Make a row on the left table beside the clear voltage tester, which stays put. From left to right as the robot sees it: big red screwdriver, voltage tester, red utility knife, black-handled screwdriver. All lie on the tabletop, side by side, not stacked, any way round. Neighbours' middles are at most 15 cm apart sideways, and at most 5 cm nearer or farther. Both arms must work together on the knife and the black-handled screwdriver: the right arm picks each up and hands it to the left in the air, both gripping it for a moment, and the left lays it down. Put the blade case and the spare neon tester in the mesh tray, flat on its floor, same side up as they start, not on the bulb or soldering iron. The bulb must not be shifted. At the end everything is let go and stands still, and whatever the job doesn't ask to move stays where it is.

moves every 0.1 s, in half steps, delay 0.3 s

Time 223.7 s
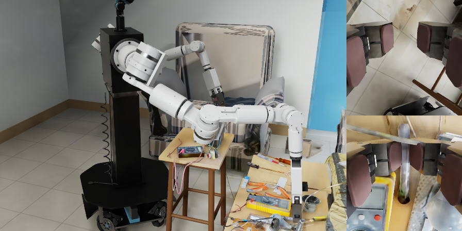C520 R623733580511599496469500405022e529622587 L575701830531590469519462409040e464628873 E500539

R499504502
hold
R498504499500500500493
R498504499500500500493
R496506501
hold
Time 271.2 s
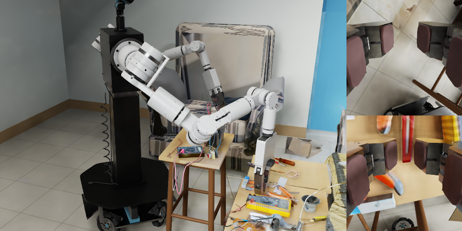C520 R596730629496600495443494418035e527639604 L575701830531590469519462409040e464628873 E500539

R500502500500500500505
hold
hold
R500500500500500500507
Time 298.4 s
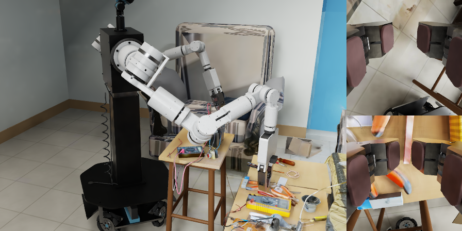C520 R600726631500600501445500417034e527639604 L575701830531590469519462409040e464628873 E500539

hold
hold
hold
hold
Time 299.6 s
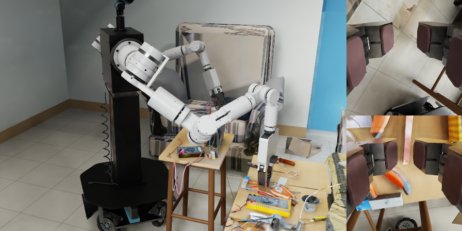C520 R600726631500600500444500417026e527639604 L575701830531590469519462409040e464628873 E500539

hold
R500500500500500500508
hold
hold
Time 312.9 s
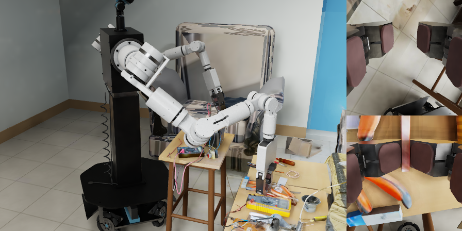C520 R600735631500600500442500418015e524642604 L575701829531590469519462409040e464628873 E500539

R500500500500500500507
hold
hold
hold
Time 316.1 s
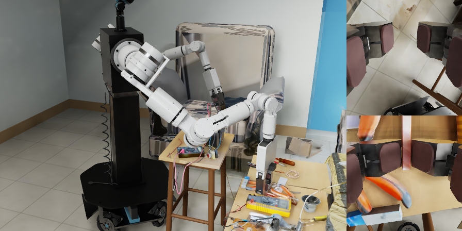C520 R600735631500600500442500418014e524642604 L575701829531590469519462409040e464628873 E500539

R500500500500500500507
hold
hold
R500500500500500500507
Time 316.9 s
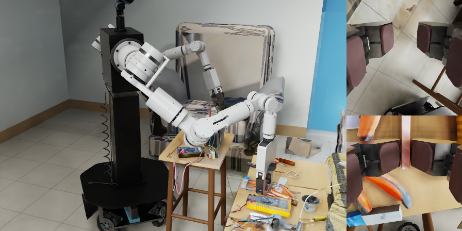C520 R600735631500600500442500418010e524642604 L575701829531590469519462409040e464628873 E500539

hold
R500500500500500500507
hold
hold
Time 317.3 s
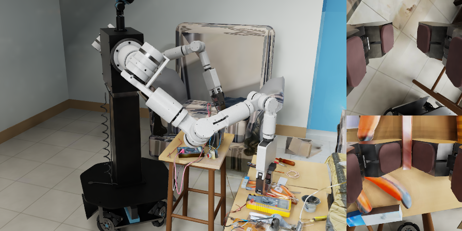C520 R600735631500600500442500418014e524642603 L575701829531590469519462409040e464628873 E500539

R500500500500500500507
hold
hold
R500502500500500500507
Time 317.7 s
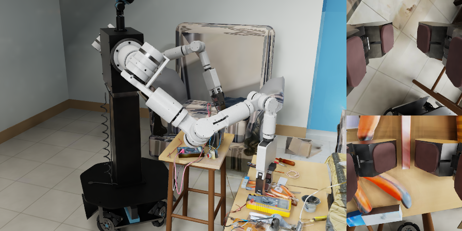C520 R600735630500600500442500418014e524642603 L575701829531590469519462409040e464628873 E500539

hold
hold
R501500498500500500507
R501498498
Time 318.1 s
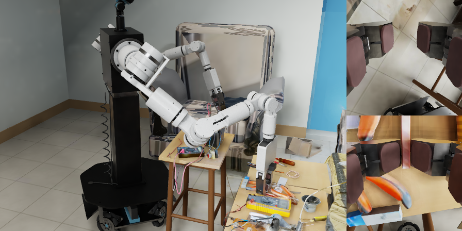C520 R600735630500600500442500418009e524642603 L575701829531590469519462409040e464628873 E500539

hold
R499498502500500500507
R500496500
R500494500
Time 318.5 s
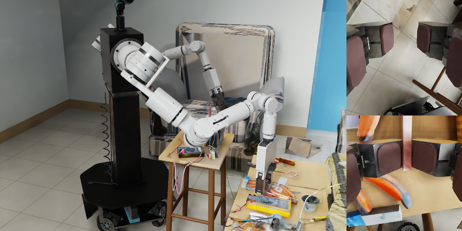C520 R600735630500600500442500418014e524642603 L575701829531590469519462409040e464628873 E500539

R500494500500500500507
R500492500
R502492501
R500490500500500500507
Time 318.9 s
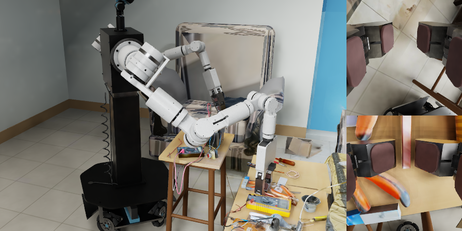C520 R599735630500600500442500418013e524642604 L575701829531590469519462409040e464628873 E500539

R500488500
R502488501
R502488501500500500505
R502490501
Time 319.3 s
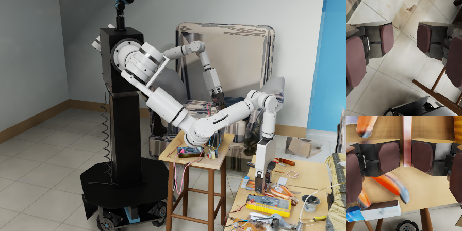C520 R599733631499600500443499418013e524641604 L575701829531590469519462409040e464628873 E500539

R500490500
R500494500500500500505
hold
hold
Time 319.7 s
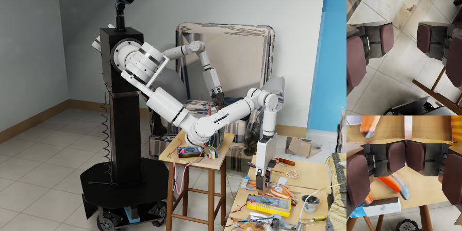C520 R599731631499600500443499418014e525641604 L575701829531590469519462409040e464628873 E500539

hold
hold
hold
hold
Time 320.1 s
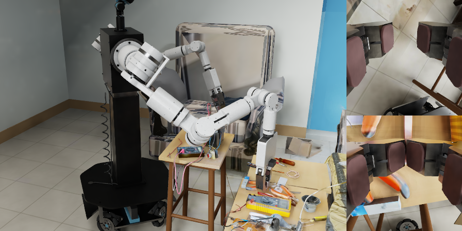C520 R599730631499600500443499418012e525640603 L575701829531590469519462409040e464628873 E500539

hold
hold
hold
hold
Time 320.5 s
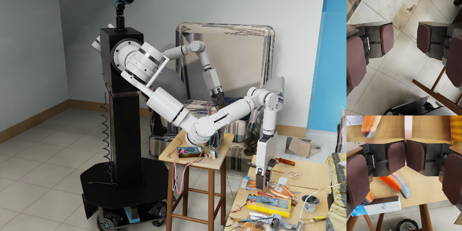C520 R599730631499600500443499418012e525640603 L575701829531590469519462409040e464628873 E500539

R500502500500500500507
hold
hold
hold
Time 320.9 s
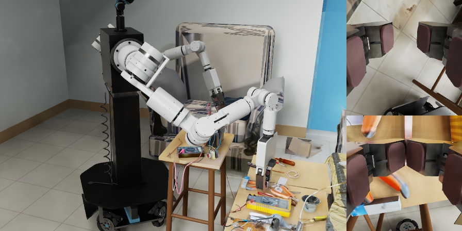C520 R599730631499600500443499418012e525640603 L575701829531590469519462409040e464628873 E500539

hold
hold
hold
hold
hold
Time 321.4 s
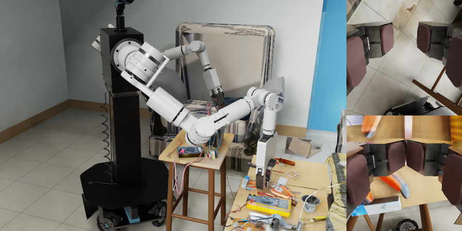C520 R599730631499600500443499418012e525640603 L575701829531590469519462409040e464628873 E500539

R498500499500500500524
R498498499500500500524
R499498497500500500507
hold
R499498497
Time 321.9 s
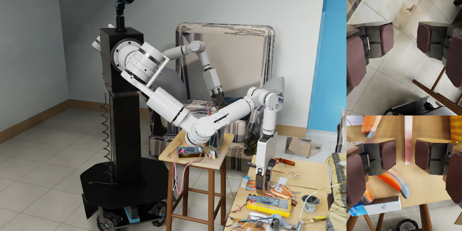C520 R599730631499600500443499418038e525640603 L575701829531590469519462409040e464628873 E500539

R498498499500498500508
hold
hold
R501504498
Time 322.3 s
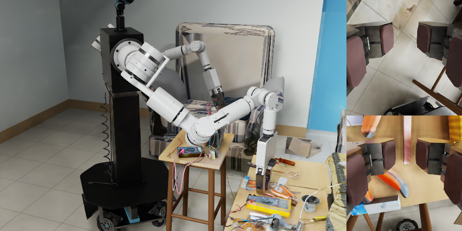C520 R599729630500600500443500418037e525640603 L575701829531590469519462409040e464628873 E500539

R501508498
R498506499
R497506501
R500508500
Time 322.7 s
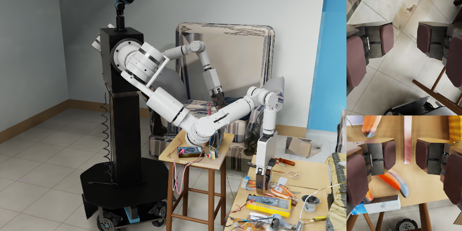C520 R599729631500600500443500418037e525640603 L575701829531590469519462409040e464628873 E500539

R500506500
R500504500
R500504500
R500504500500500500505
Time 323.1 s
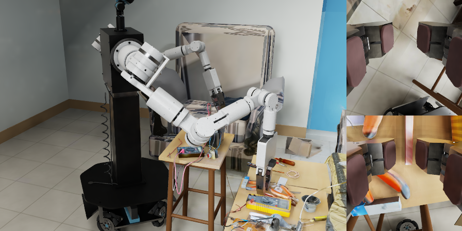C520 R599730631500600500443500418036e525641603 L575701829531590469519462409040e464628873 E500539

R498506499
R500506500
R500506500
R500506500500500500507
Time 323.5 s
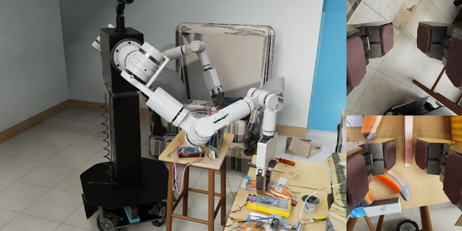C520 R599731630500600500443500418034e525641603 L575701829531590469519462409040e464628873 E500539

R498506499
hold
R500504500
R501504503500500500505
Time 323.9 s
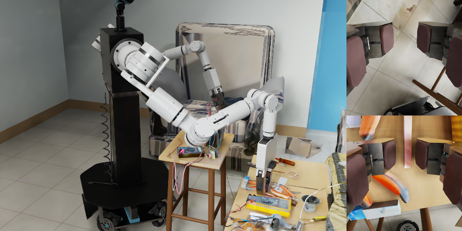C520 R599732630500600500443500418033e524641603 L575701829531590469519462409040e464628873 E500539

R500502500
hold
hold
hold
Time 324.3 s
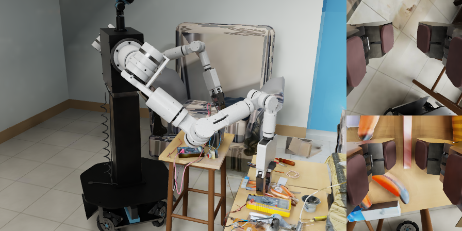C520 R599733630500600500443500418032e524641603 L575701829531590469519462409040e464628873 E500539

hold
hold
hold
hold
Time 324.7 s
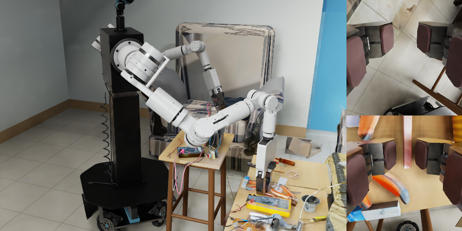C520 R599733630500600500443500418031e524641603 L575701829531590469519462409040e464628873 E500539

hold
hold
R500500500500500500506
hold
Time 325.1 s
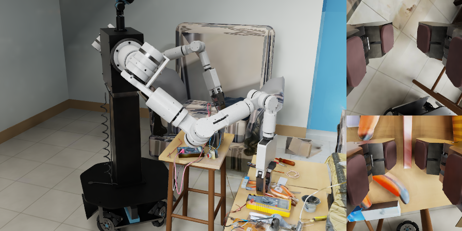C520 R599733630500600500443500418031e524641603 L575701829531590469519462409040e464628873 E500539

hold
hold
R500500500500500500506
hold
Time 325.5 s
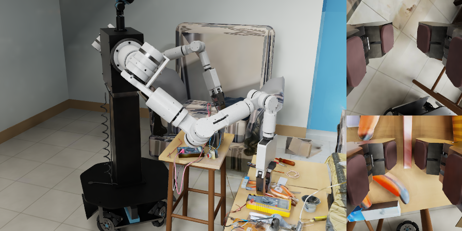C520 R599733630500600500443500418031e524641603 L575701829531590469519462409040e464628873 E500539

hold
hold
R500502500500500500506
hold
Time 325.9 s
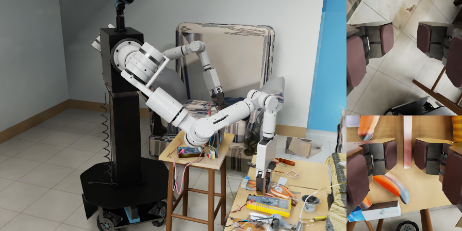C520 R599733630500600500443500418032e524641603 L575701829531590469519462409040e464628873 E500539

hold
hold
R500500500500500500505
hold
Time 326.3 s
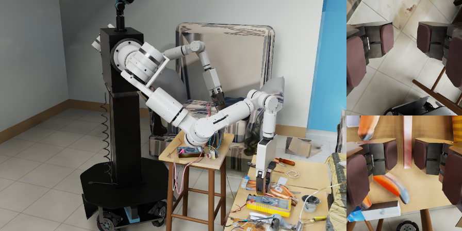C520 R599733630500600500443500418033e524641603 L575701829531590469519462409040e464628873 E500539

hold
hold
R498500499500500500506
hold
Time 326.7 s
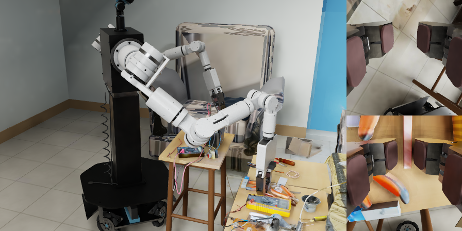C520 R599733630500600500443500418032e524641603 L575701829531590469519462409040e464628873 E500539

hold
hold
hold
hold
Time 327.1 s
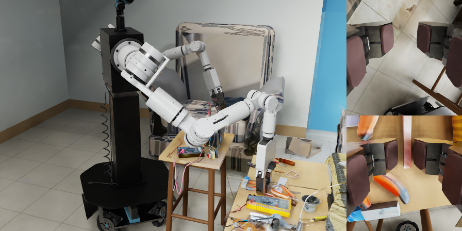C520 R599733630500600500443500418035e524641603 L575701829531590469519462409040e464628873 E500539

hold
hold
hold
hold
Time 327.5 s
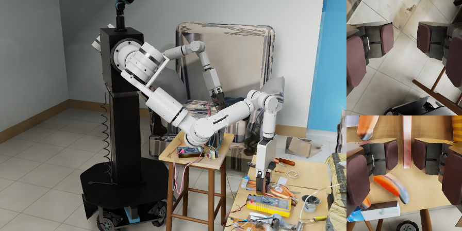C520 R599733630500600500443500418037e524641603 L575701829531590469519462409040e464628873 E500539

hold
R502502501500500500505
hold
hold
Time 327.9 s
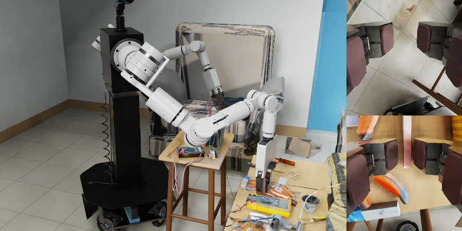C520 R599733630500600500443500418037e524641603 L575701829531590469519462409040e464628873 E500539

hold
R500500500500500500507
hold
hold
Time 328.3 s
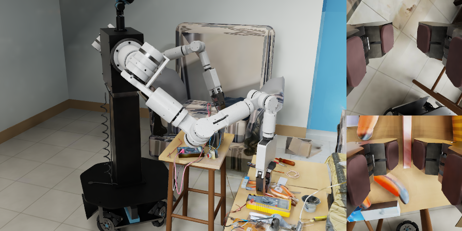C520 R599733630500600500443500418038e524641603 L575701829531590469519462409040e464628873 E500539

R500500500500500500505
hold
hold
hold
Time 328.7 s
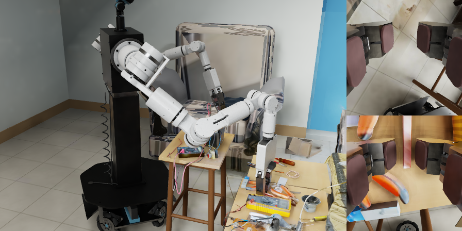C520 R599733630500600500443500418038e524641603 L575701829531590469519462409040e464628873 E500539

R500502500500500500506
hold
hold
hold
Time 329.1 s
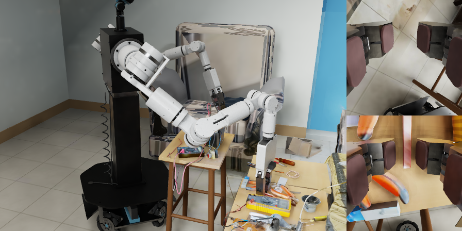C520 R599733630500600500443500418038e524641603 L575701829531590469519462409040e464628873 E500539

hold
hold
hold
hold
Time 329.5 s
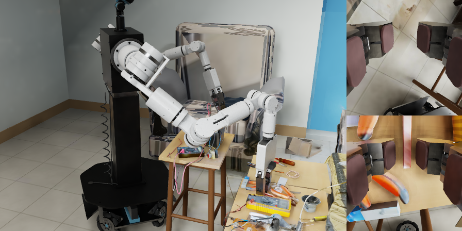C520 R599733630500600500443500418037e524641603 L575701829531590469519462409040e464628873 E500539

hold
R500500500500498500491
R501502498500498500492
R501504496
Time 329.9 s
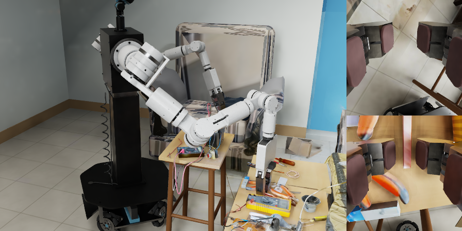C520 R599733630500600500443500418037e524641603 L575701829531590469519462409040e464628873 E500539

R502504494500496500506
R501502496
R500502500
R500504500
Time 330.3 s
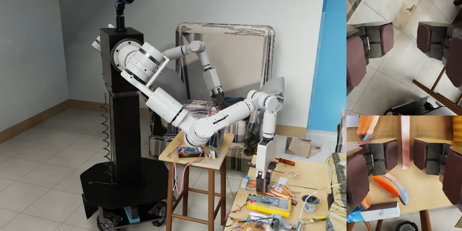C520 R599734630500600500444500417030e524641603 L575701829531590469519462409040e464628873 E500539

hold
R500502500
R500504500
hold
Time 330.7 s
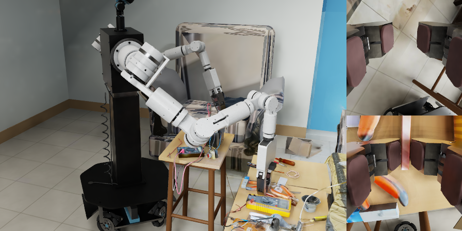C520 R600734630500600500445500417029e524641603 L575701829531590469519462409040e464628873 E500539

R500502500500500500489
R500502500500500500491
R500504500
R500504500500500500506
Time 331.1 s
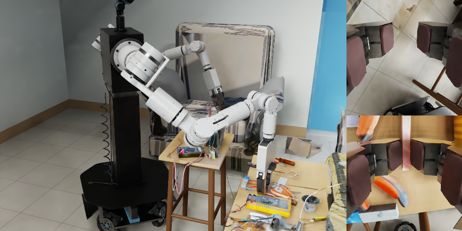C520 R600734630500600500445500417020e524641603 L575701829531590469519462409040e464628873 E500539

R500504500
R500504500
R500506500
R500506500
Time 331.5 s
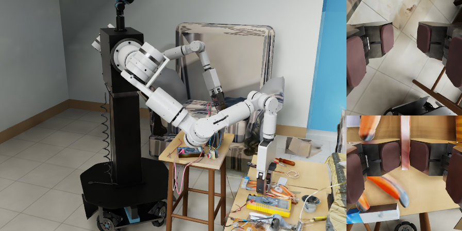C520 R600735630500600500445500417015e524641603 L575701830531590469519462409040e464628873 E500539

hold
hold
hold
hold
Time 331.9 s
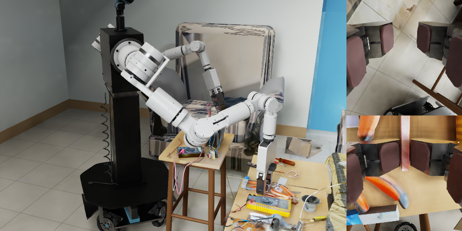C520 R600735630500600500445500417015e524642603 L575701830531590469519462409040e464628873 E500539

hold
hold
R500504500
R500504500
hold
R500500500
hold
R500500500
hold
R500500500
R500498500
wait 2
R500498500
hold
R499496502
R500494500
R502494501
R502494501
R500492500
R499490502
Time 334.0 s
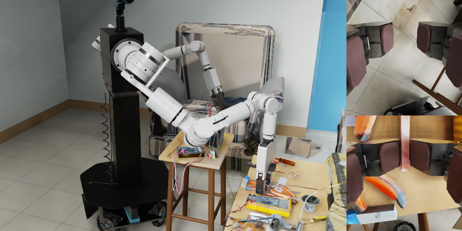C520 R599735629499600500445500417015e524641603 L575701830531590469519462409040e464628873 E500539

R501488503
R502488501
R502490501
R499490502
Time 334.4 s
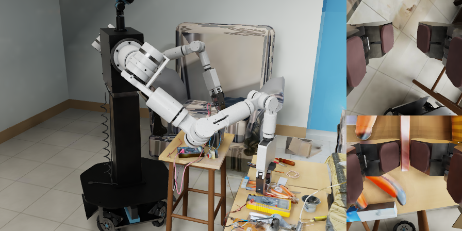C520 R599733630499600500445499416015e524641603 L575701830531590469519462409040e464628873 E500539

R499494502
hold
hold
hold
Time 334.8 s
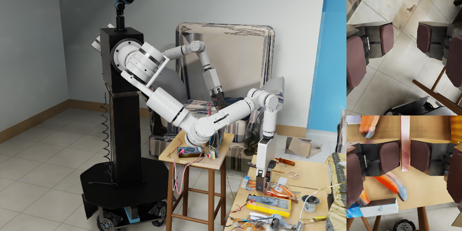C520 R599732630499600500445499416015e525641603 L575701830531590469519462409040e464628873 E500539

R499492502
R501484503499500496500
R502478507499500491500
R499474508499500491500
R497474516501498490500
R499476521502496488500
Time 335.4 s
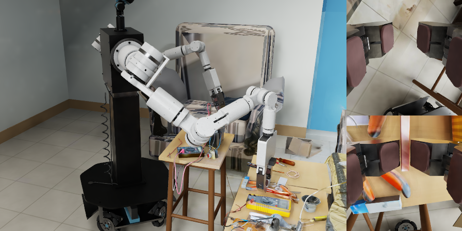C520 R600728632503600500445501417015e524641602 L575701830531590469519462409040e464628873 E500539

R499484523504496489500
R498490525506496489500
R497494522506496489500
R497496522508496490500
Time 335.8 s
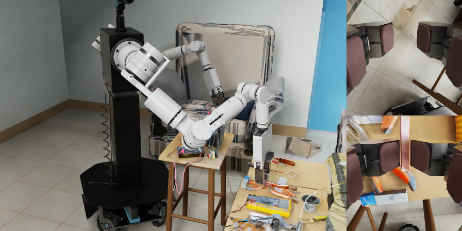C520 R600723636511599501447507415015e520644599 L575701830531590469519462409040e464628873 E500539

R498496525508496490500
R498496525508496490500
R497496527508496490500
R498496525506496489500
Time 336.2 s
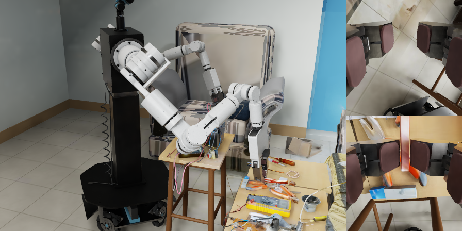C520 R600721641519598507450516415015e514647596 L575701830531590469519462409040e464628873 E500539

R496496524505494491500
R496498524507494492500
R497496527508496490500
R496496524508496490500e463522498
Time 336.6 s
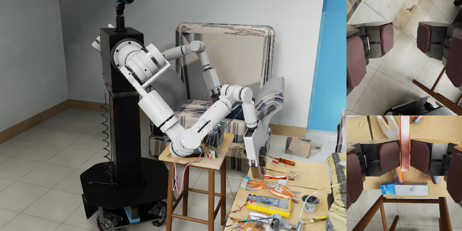C520 R599720646526596513455523414015e508650593 L575701830531590469519462409040e464628873 E500539

R498496525508496490500e462524500
R497498528508496490500
R495498528508496490500
R495498526508496490500
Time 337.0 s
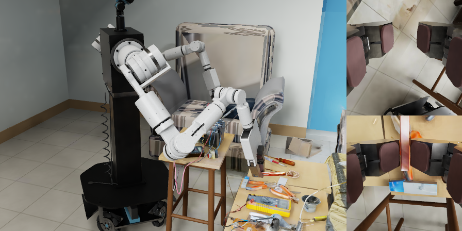C520 R600719651533593519459532415015e501653591 L575701830531590469519462409040e464628873 E500539

R495496526506494489500
R496496524506494489500
R497498522507496492500
R497498520507496492500e466518507
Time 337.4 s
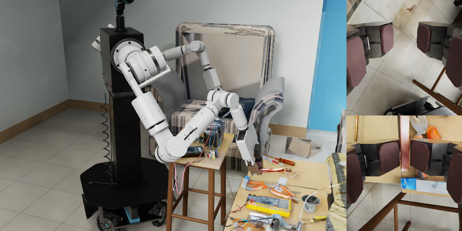C520 R600718657539589525465539415015e494656590 L575701830531590469519462409040e464628873 E500539

R497498520505496491500e467518510
R496500520504498493500
R497500516504498495500
R497500514504498495500
